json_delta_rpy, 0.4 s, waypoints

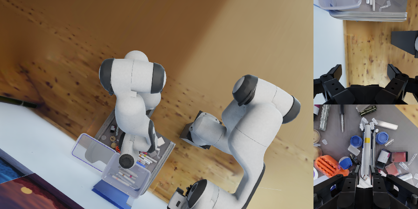R 285 -118 77, -8 -8 -99, -60 80 -1, 18. L 340 224 318, 4 1 -100, -100 4 -4, 85. Camera 139 -35 1259, -14 -8 -99, -49 87 0

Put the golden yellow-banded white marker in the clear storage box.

{"right": {"position": {"x": -2.8, "y": 1.7, "z": -9.2}, "rotation": {"roll": 0.9, "pitch": -0.4, "yaw": -1.3}}}
